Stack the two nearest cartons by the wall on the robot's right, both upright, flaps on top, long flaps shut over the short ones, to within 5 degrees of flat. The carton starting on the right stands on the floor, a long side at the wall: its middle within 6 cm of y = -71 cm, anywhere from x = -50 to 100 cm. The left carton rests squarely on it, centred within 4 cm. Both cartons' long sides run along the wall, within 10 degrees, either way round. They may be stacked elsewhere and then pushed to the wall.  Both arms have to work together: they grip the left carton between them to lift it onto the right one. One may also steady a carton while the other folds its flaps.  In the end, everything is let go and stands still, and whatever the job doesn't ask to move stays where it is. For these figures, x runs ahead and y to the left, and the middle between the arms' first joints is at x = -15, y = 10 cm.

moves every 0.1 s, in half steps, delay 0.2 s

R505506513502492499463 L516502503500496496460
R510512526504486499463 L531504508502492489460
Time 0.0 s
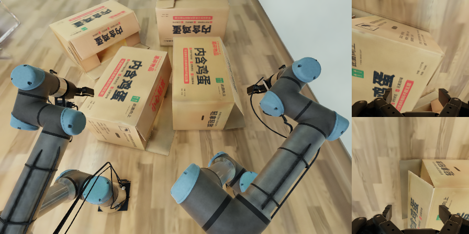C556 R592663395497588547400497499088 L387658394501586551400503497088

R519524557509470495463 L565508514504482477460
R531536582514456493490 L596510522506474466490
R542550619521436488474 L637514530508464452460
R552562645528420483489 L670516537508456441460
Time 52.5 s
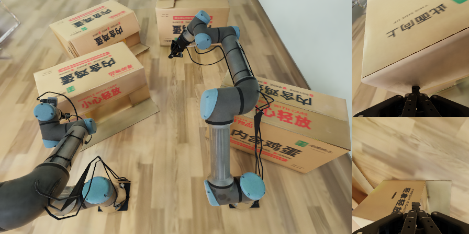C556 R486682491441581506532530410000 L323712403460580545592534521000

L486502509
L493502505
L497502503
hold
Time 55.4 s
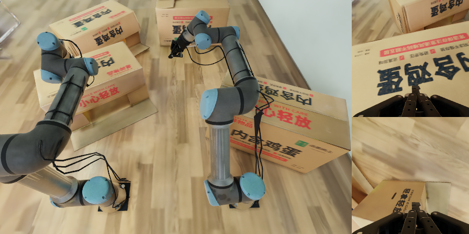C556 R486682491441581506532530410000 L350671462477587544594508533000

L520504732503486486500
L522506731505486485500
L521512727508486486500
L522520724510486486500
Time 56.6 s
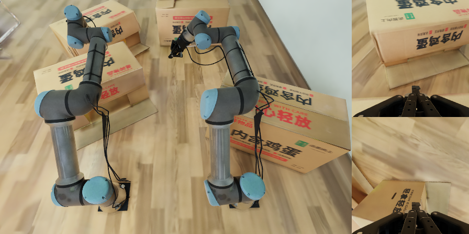C556 R486682491441581506532530410000 L355679528483586547589493545000

L500504504
hold
hold
hold
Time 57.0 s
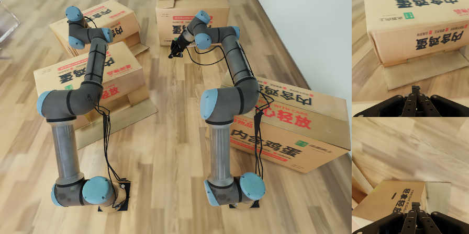C556 R486682491441581506532530410000 L355680529483586548589492545000

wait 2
L497510503
L495518508
L490534519
L485546529
L485556533
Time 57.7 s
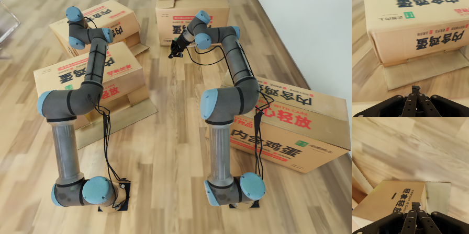C556 R486682491441581506532530410000 L354681530483586547589492545000

L484564536
L490556525
L497548514
L503532501
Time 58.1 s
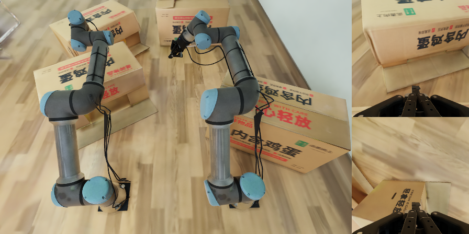C556 R486682491441581506532530410000 L353688534483586547589492545000

L507522491
L510512486
L512498481
L518494478
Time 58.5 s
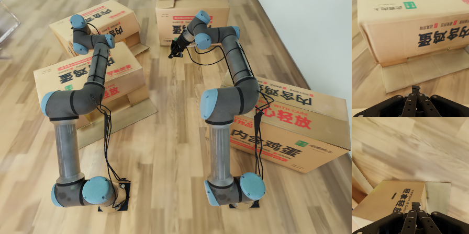C556 R486682491441581506532530410000 L352693534483587547589492546000

L519494478
L522492473
L527492469500502500500
L535492457500504500500
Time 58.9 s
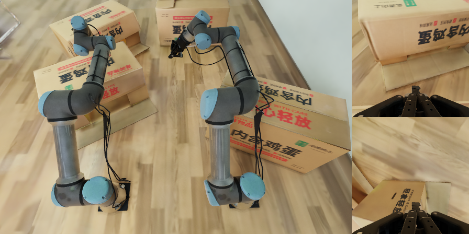C556 R486682491441581506532530410000 L354693531483586547589492546000

L544492447500506500500
L554492433500508500500
L563492423500510500500
L567492415500512500500
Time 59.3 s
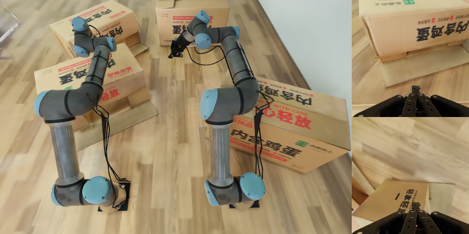C556 R486682491441581506532530410000 L358692526484587547589492544000

L571492409500512500500
L569492406500512500500
L571494403500512500500
L569494404500512500500
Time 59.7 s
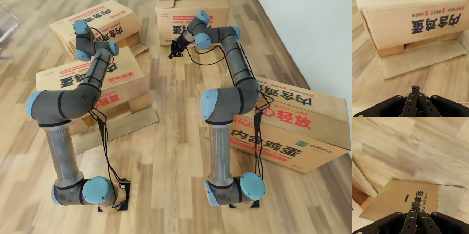C556 R486682491441581506532530410000 L366691516486587548591492540000

L566492403500512500500
L559492412500510500500
L555492418500510500500
L545494432500508500500
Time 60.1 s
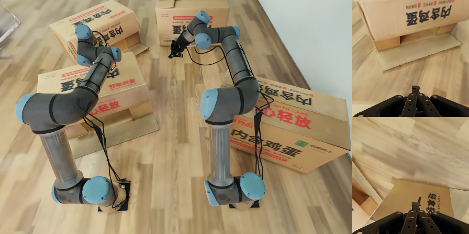C556 R486682491441581506532530410000 L373691505488587549593492536000

L537494444503506501500
L526496462
L517496477
L510498486
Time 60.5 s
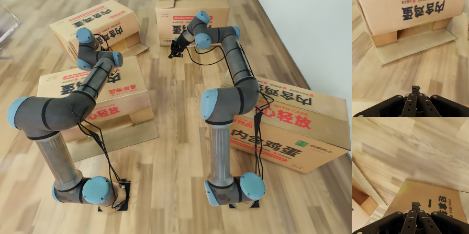C556 R486682491441581506532530410000 L378690497490586549594492533000

L505498492
L504498494
L503498497
hold
